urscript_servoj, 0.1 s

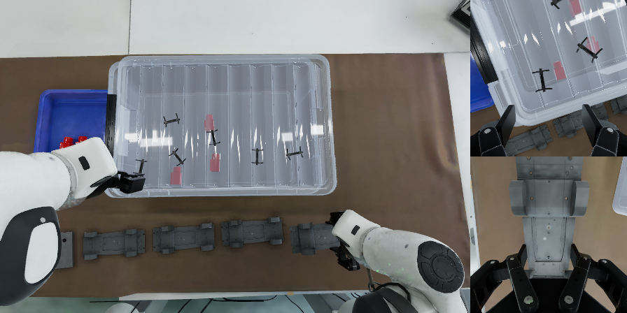R joints 25 -32 -4 -158 4 127 -75, 322 -259 117, -3 11 -99, 100 8 -2, 68. L joints 17 -21 -31 -122 -18 113 14, 491 260 280, 14 -11 -98, -31 -95 6, 77. Camera 444 8 858, 14 0 -99, -1 -100 0
servoj([0.4287, -0.5645, -0.0674, -2.7518, 0.0768, 2.2159, -1.3068]) # right
rq_move(58) # right
servoj([0.3013, -0.3607, -0.5480, -2.1244, -0.3098, 1.9733, 0.2377]) # left
rq_move(30) # left

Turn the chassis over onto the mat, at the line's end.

servoj([0.3718, -0.4338, -0.0253, -2.8181, -0.0181, 2.4006, -1.2514]) # right
rq_move(174) # right
servoj([0.3553, -0.1571, -0.6639, -1.9813, -0.1275, 1.8948, -0.0285]) # left
rq_move(29) # left
